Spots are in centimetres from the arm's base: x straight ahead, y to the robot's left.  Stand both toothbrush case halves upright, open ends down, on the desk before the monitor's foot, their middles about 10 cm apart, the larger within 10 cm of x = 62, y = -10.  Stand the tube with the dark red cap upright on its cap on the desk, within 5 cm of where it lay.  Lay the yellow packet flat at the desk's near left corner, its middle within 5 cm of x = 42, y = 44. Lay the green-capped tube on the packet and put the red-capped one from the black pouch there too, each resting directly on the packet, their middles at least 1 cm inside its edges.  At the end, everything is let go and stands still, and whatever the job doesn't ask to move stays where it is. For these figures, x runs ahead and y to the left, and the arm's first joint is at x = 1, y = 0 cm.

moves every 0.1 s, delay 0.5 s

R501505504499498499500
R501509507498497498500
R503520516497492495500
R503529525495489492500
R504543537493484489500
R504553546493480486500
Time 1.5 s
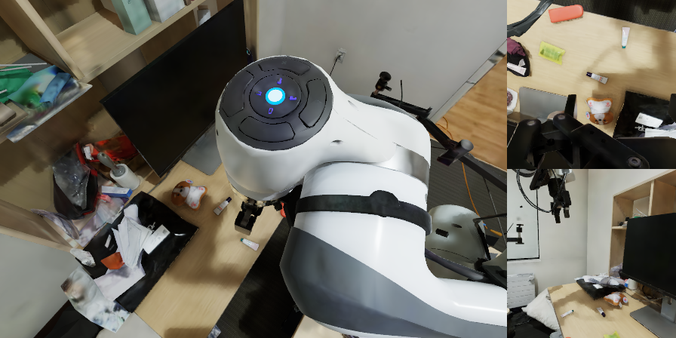C562 R500614294499598520463519409088e616555249

R504561552493477484500
R504565555493476482500
R502567556494475482500
R501567557495475482500
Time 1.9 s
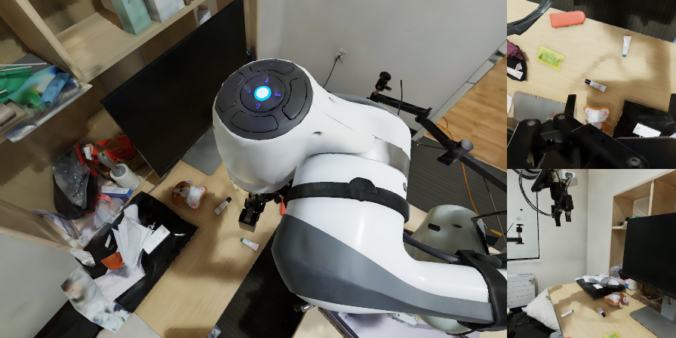C562 R502621298505599516472517406088e613554252

R499567556496474484500
R496567556497473485500
R493567556498473487500
R492567556499472488500
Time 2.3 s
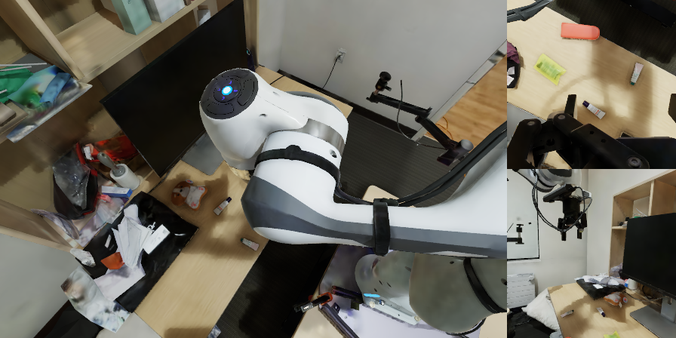C562 R505640313520597512496513401088e601552260

R491568556499472489500
R490569556500472490500
R490569556500472490500
R489570556501472490500
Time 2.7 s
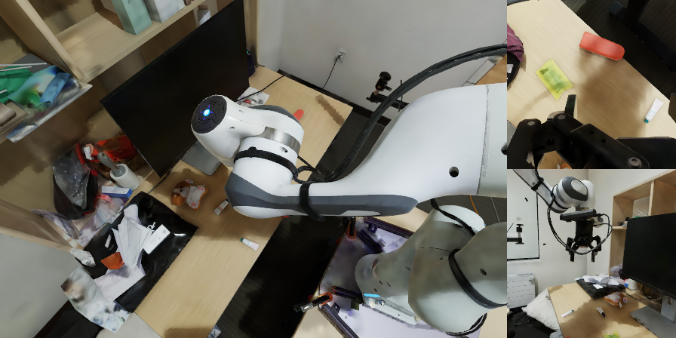C562 R506659326531594515520509402088e587552269

R489570552502474491500
R489570548502477493500
R490562540501481495500
R490554533501485496500
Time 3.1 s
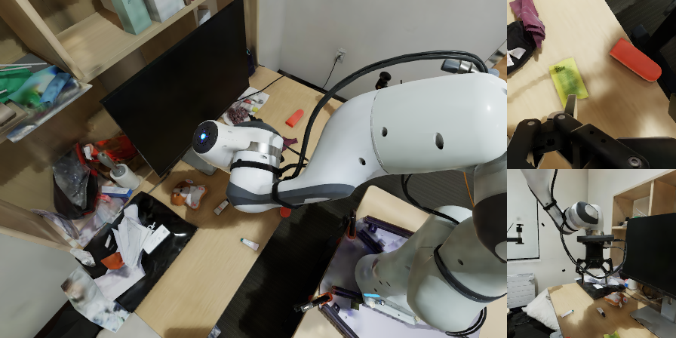C562 R506680341537590524546505412088e572556279

R491540525501490498500
R491528518501493499500
R491515513501496500500
R492505510501497501500
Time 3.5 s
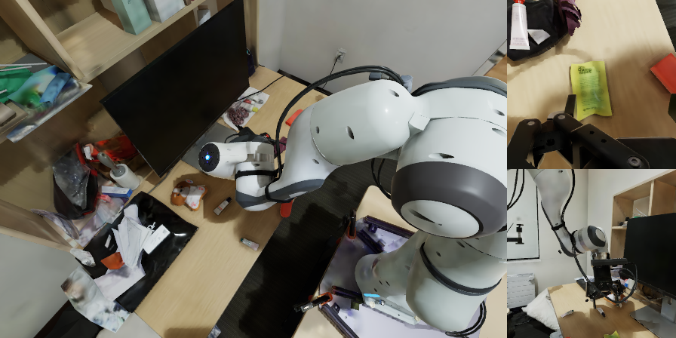C562 R505701354538585535567501426088e559565289

R493500509
R494498508
R495498507
R495498507
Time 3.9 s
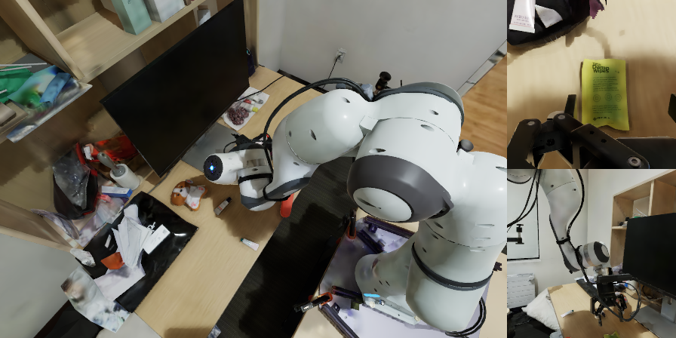C562 R504715359538584539574498433088e552572296

R496498506
R498499504
hold
hold
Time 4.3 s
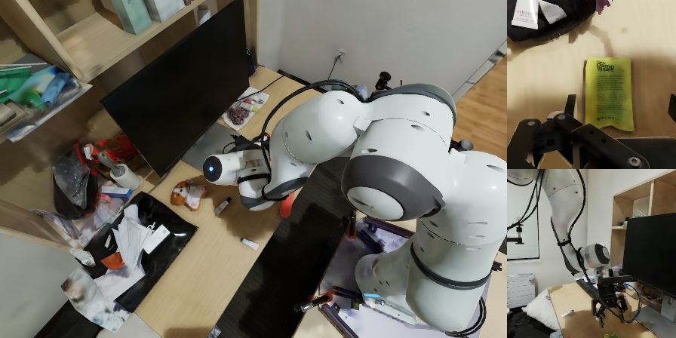C562 R504715359538584540575498433088e551573296

hold
hold
R501503500
R501506501
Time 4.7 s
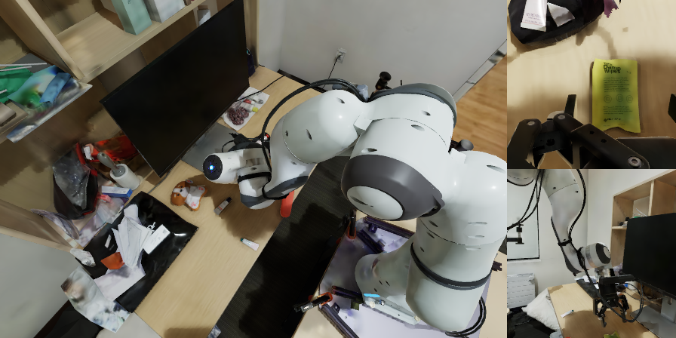C562 R502715361536584541575500434088e551573296

R502508502
R502509503500501500500
R502508503
R501509504
R501509504
R501508503
R501509503
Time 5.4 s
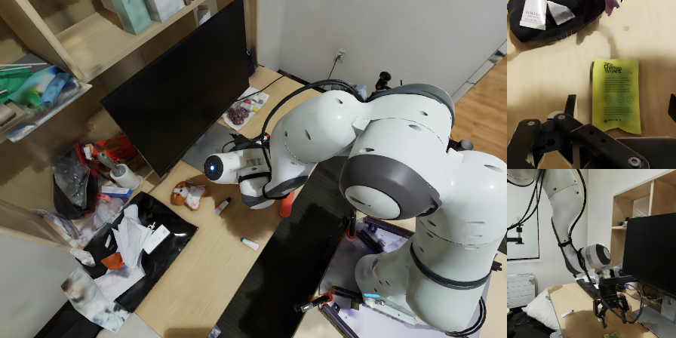C562 R503716361536584541576499434088e550574297

R501509503501503501500
R501508503501503501500
R501509504501503501500
R501509504501503501500
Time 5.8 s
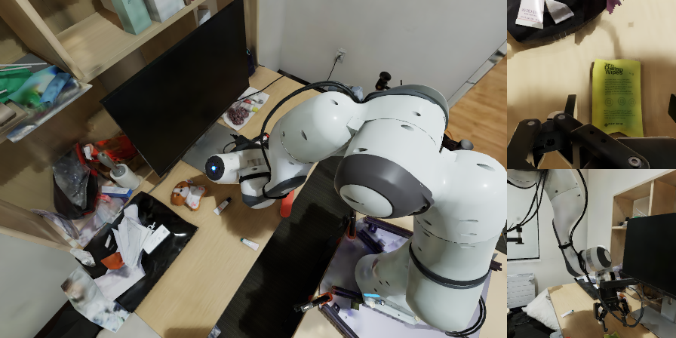C562 R504719362537584540576498435088e549575298

R501509504501503501500
R501509503501503501500
R501510503502503501500
R501509503502503502500
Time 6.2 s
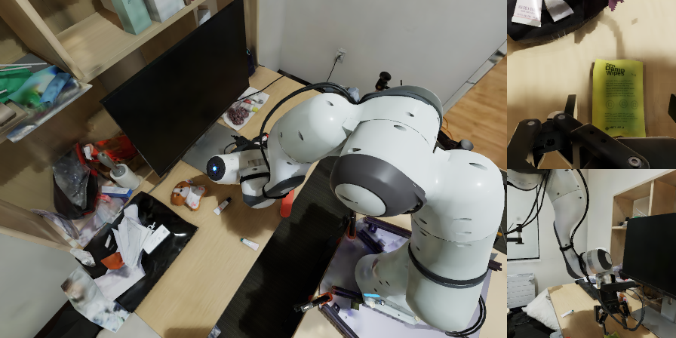C562 R504721363537584540576498435088e548577299

R500509502502503502500
R500510502501503502500
R500507501501503501500
R499508501501503501500
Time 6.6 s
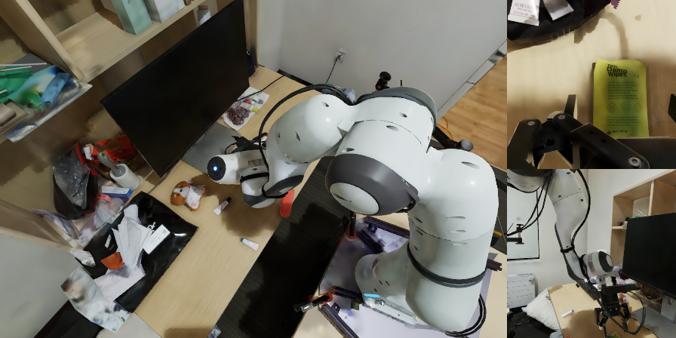C562 R505723364537584540575497434088e547578300

R499509501502503501500
R499508501502503501500
R499509500502503501500
R499509500501503502500
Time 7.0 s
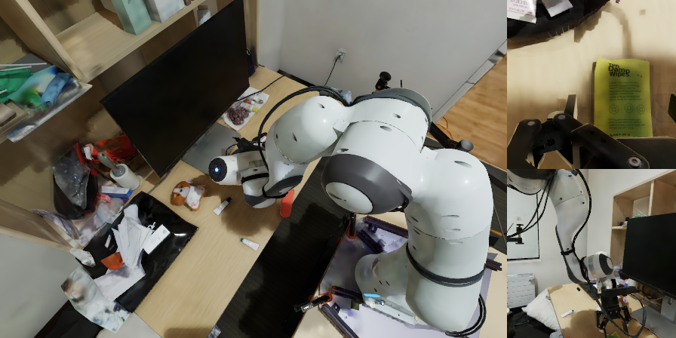C562 R505726364537584540575498434088e546579300

R499507500501503502500
R499508501501502502500
R500509501502502501500
R500508501502503501500
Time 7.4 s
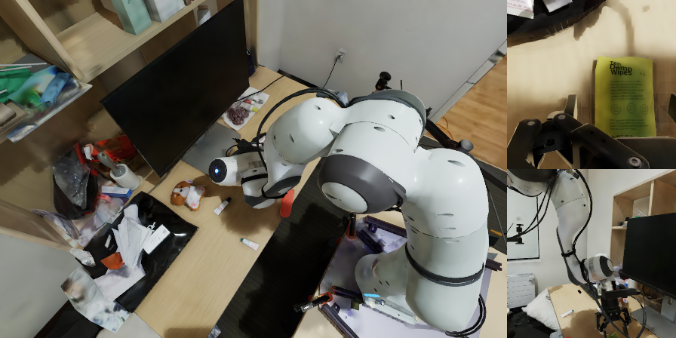C562 R505728364538584540575498434088e545581301

R500509500502503501500
R499509500502503501500
R500500500500500500500
hold
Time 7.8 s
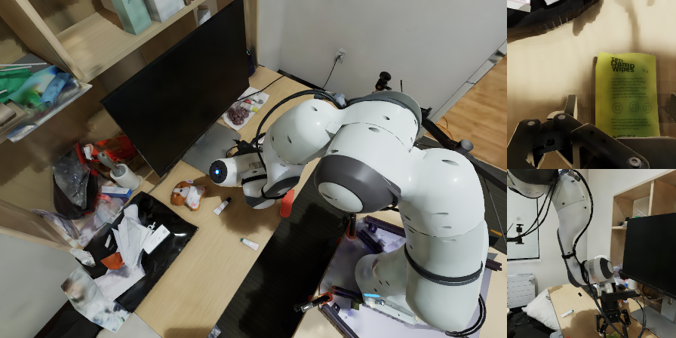C562 R505730364537584539575498434088e544582302

hold
hold
R501497499
R502493498
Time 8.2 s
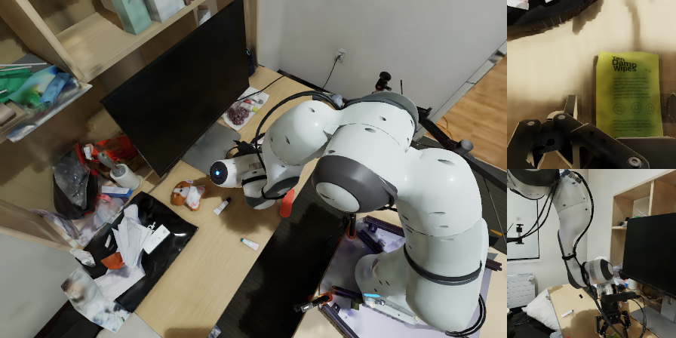C562 R505731364537584540575498434088e544583302

R502493498500500500493
R502493498500500500493
R503494497500500500495
R504495496
R504496496
R504495496
R504495497
R503496497
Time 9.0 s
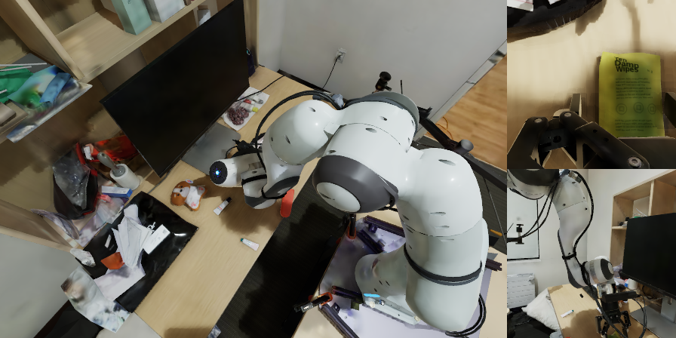C562 R504730365537584540575498434080e544583302

R502496498
R501497499
R500499500500501500460
R500500501500501500460
R500501501500501500460
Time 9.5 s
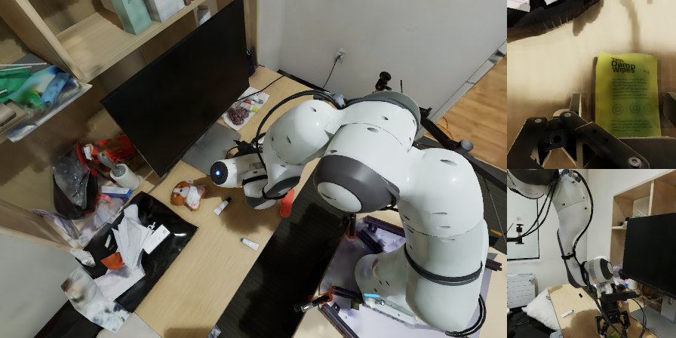C562 R505730364537584540575498434081e544582302

R500501500500501500460
R500501500500500499460
R500501500500500499460
R499501500500500500460
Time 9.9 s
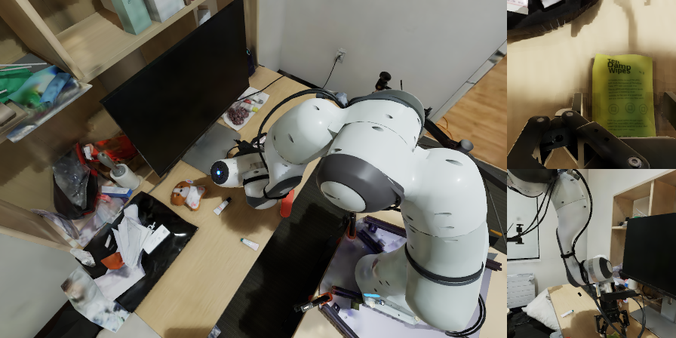C562 R506729364537584540575498434073e545581302

hold
hold
hold
hold
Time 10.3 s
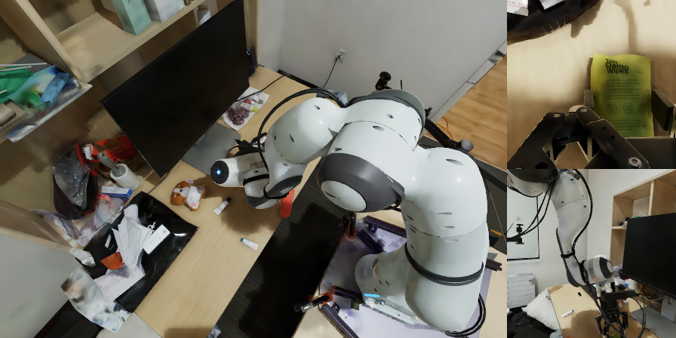C562 R506729364537584540575498434059e545581302

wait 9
R499497500500501500490
R500492500
R497485495500504500490
R495478490500506500490
R489471478500508499490
R484467467500510499490
R475470451500512499490
R469475440501514499490
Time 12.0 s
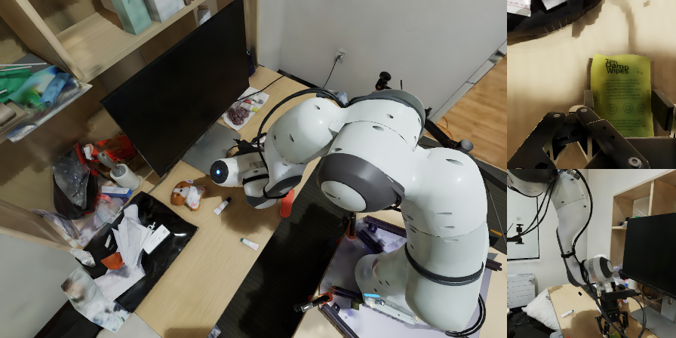C562 R505728364537584540575499434059e545581301

R463483431501515498490
R461489427501516498490
R459493427501516498490
R458497429501517498490
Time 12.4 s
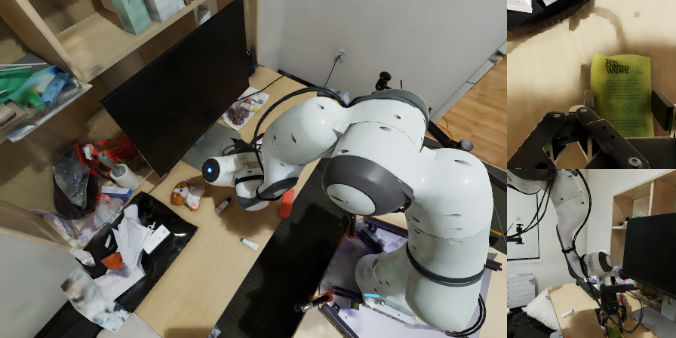C562 R500722357539585536569498428059e545579298

R458500430501517498490
R458502430501518498490
R460503429501518498490
R462504427502518498490
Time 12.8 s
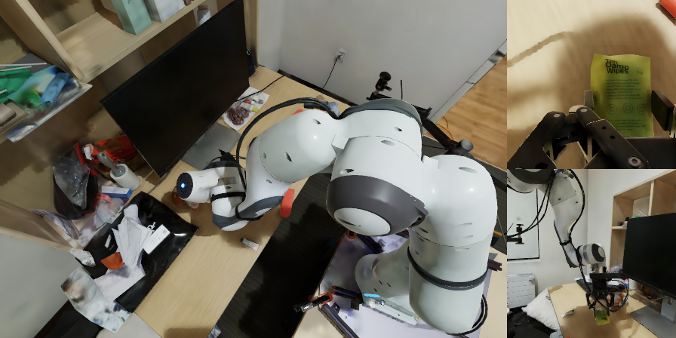C562 R489718338543585530560498420059e543578292

R467505424502519498490
R470506422501519498490
R474507420501519498490
R476507420501519498490
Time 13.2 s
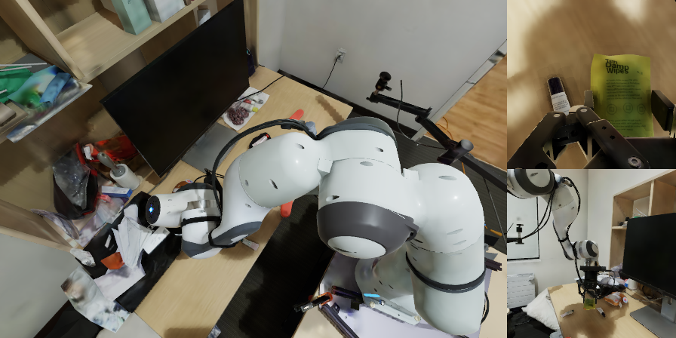C562 R475716312548585522546497411059e536583286

R477507419502519497490
R477506418502519497490
R477507418501519497490
R477507418501520497490
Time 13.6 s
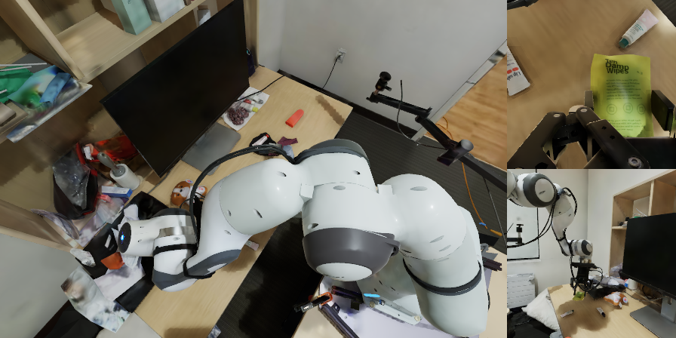C562 R467717291550585515533497405059e530589280

R480511426501519497490
R481514434502519497490
R485518448502516497490
R488521458501514497490
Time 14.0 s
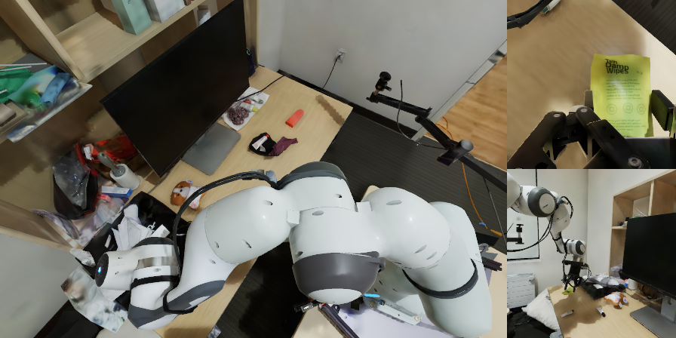C562 R459719263553585505514497401059e525597273

R493521473501511497490
R496519484501509497490
R499514492501507498490
R500509495501505498490
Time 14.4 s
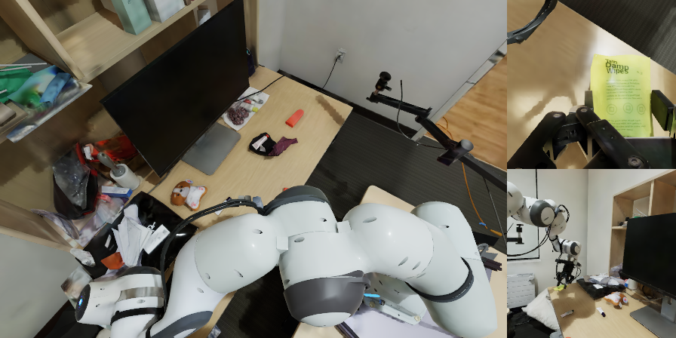C562 R453722242553585496497497400059e521605267

R500504496501504499490
R500501497501503499490
R500500497501503499490
R501501497
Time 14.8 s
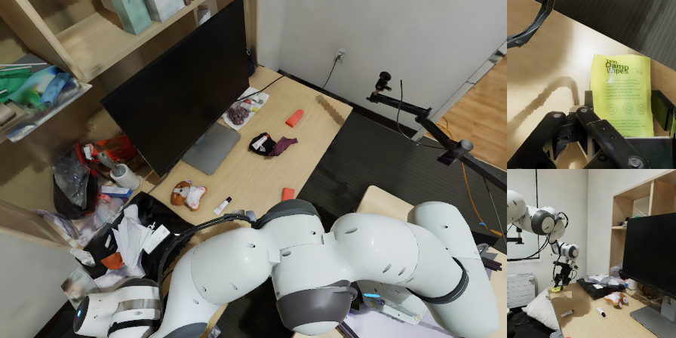C562 R452727236553584492490497401059e519611264

R502501497
R502501497
R502501498
hold
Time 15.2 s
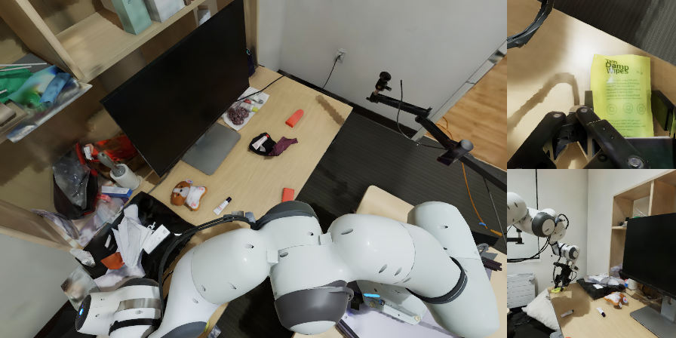C562 R451729236553584492488497401059e518613264

hold
hold
hold
hold
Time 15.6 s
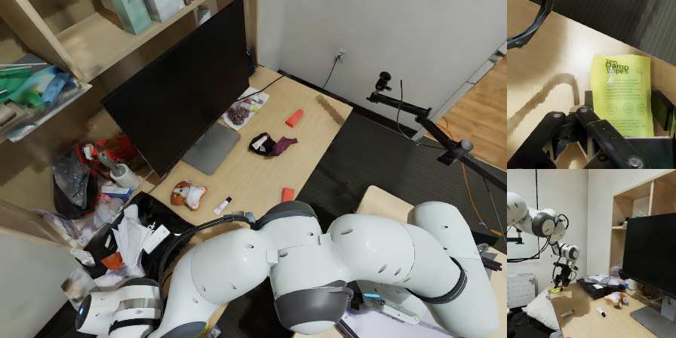C562 R452729235553584490486498401059e518613264

R500500502
hold
hold
hold
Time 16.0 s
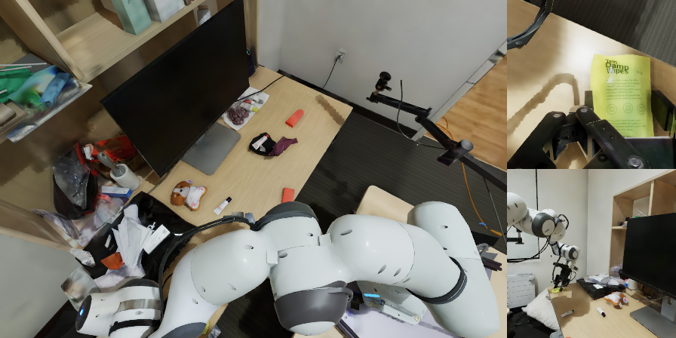C562 R452729234554584490486498401059e518613264

hold
hold
R500500500500499500529
R500500500500499500529
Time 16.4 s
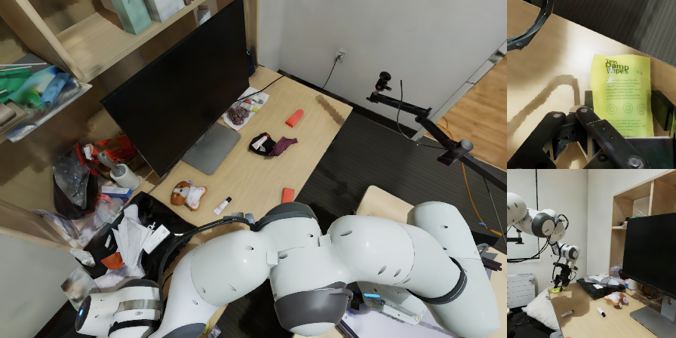C562 R452729235554584491486499401059e518613264

R500500500500499500529
R500500501500499500522
R500500501500500500513
R500500501500500500505
hold
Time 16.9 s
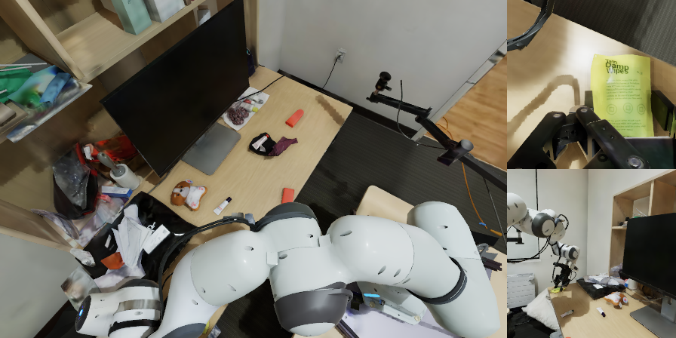C562 R452729235554584491486499401062e518614264

hold
hold
hold
hold
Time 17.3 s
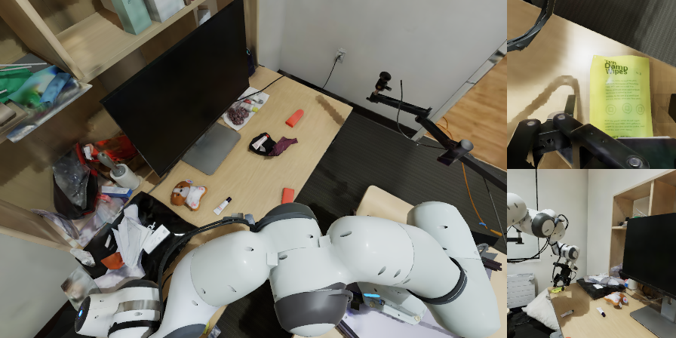C562 R452729235554584491486499401088e518613264

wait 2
R502497501
R503494501
R503486503
R502479504
R505472513499502499500
R508467521499504499500
R515468536499508498463
R522471547499510497463
R533478560499513496466
R540483567499515495475
R548488570498514495484
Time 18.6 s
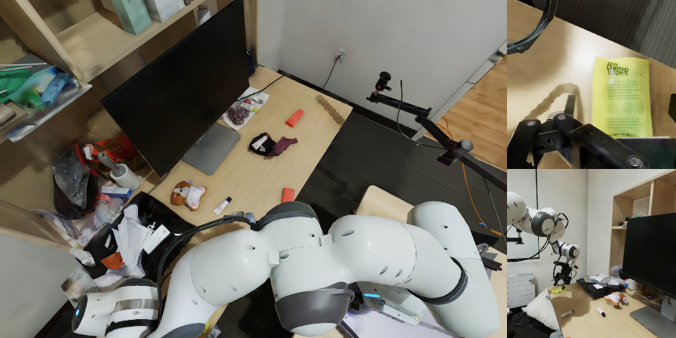C562 R451725237554584491485499401088e519611265

R552491570498513496493
R555494567498510498500
R557496563499508499500
R558497557499505499500
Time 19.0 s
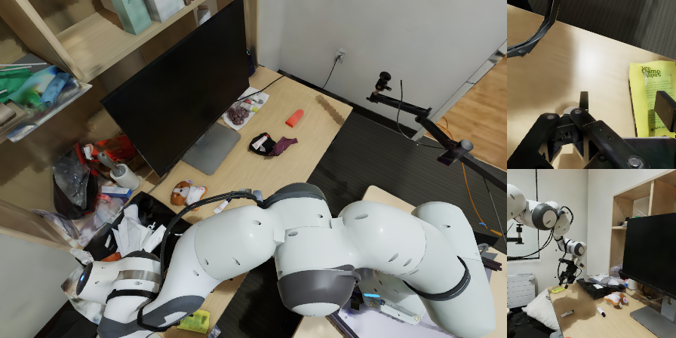C562 R455719253556581484473500404057e521604273

R558498553499503500500
R552499544
R546499538500500501500
R536498527
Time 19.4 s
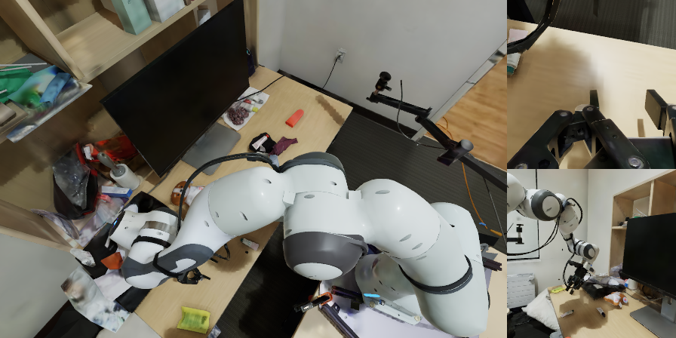C562 R466719274558578477462500407050e526598283

R528497519
R518497510501498502500
R512496505502498502500
R509496502502498502500
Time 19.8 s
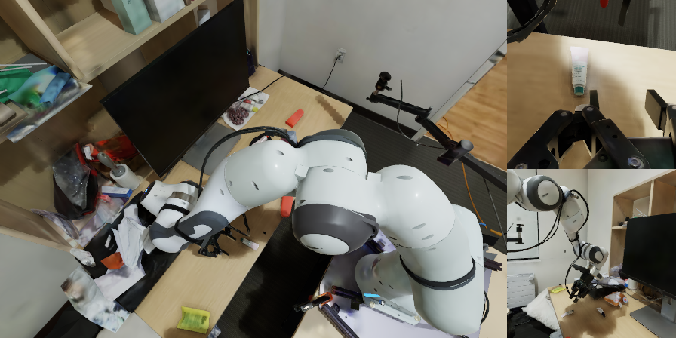C562 R480720291559576472458500409050e531592290

R507497502502498502500
R507497502502498502500
R507497502502498502500
R507497501501498502500
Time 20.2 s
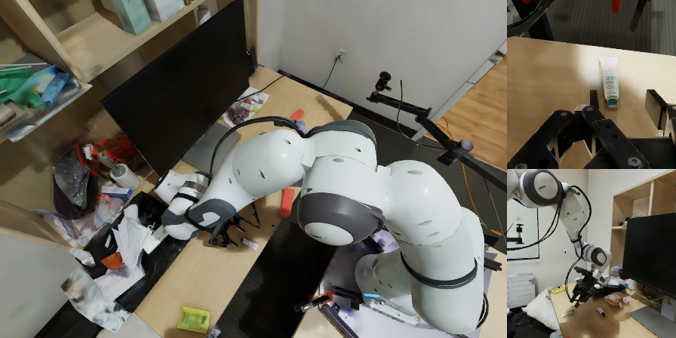C562 R486720297559575471457499410050e533590293

R506497500
R505499499
R502500499
hold
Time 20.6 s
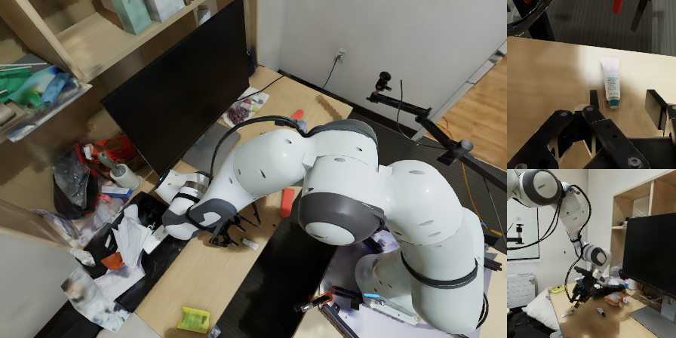C562 R486720297559575471457499410050e534589293

R499502500
R498502500
R498502500
R498502500
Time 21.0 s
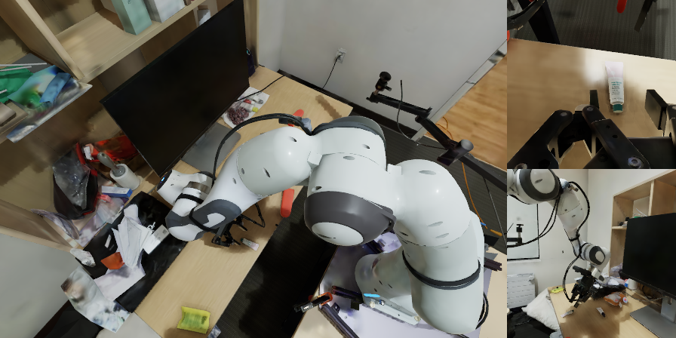C562 R488718298559577473458500409050e535586292

R498502500
R498502500
R498502500
R498502501
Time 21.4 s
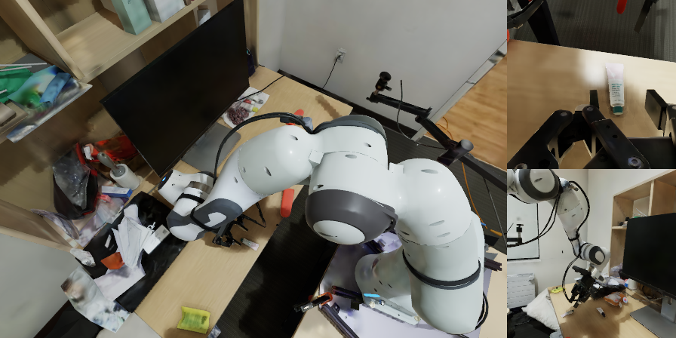C562 R489718298558577473458499409050e536586292

R498502501
R498502501
R498502501
R498501501
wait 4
R502499500
R502499499
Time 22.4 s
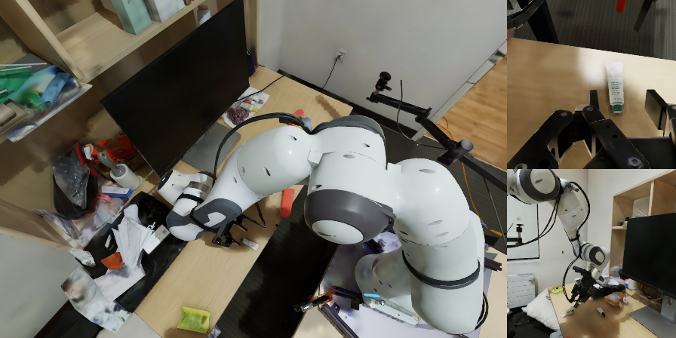C562 R488719298558577473458499409050e535587293

R503501498
R505503497
R507505496
R508507495
R508507495
R508507495501499500500
R507508495
R506507495
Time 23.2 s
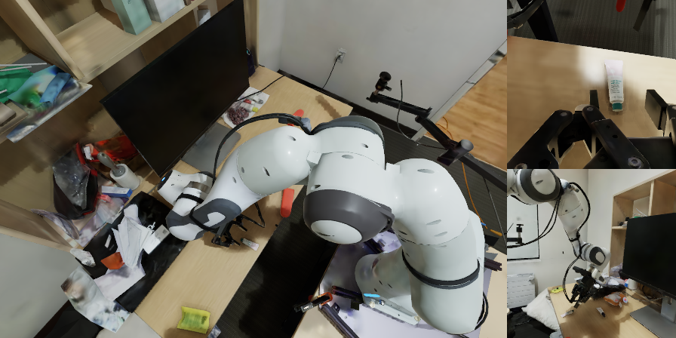C562 R488719298558576473458499409050e535587293

R505509495
R505510495
R504509496
R503509496
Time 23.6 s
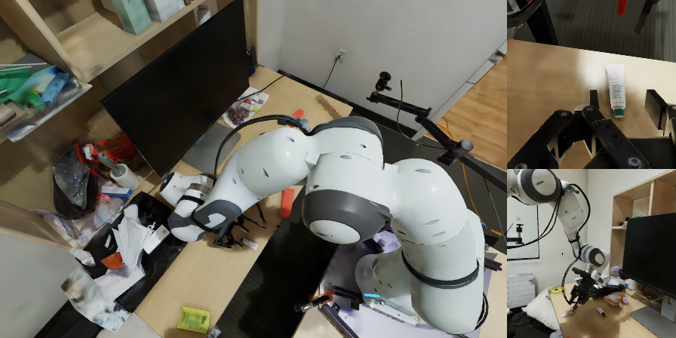C562 R490721297560575473459499409050e535588293

R502510497
R501508497
R501510497
R501510498
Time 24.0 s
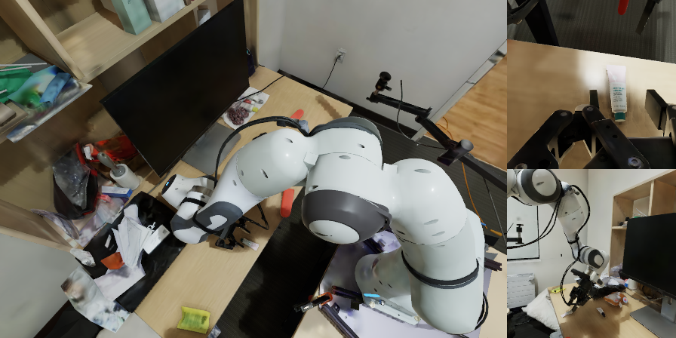C562 R491723296560575473459499409050e535588293

R501509498
R500510498
R500510498
R499509498
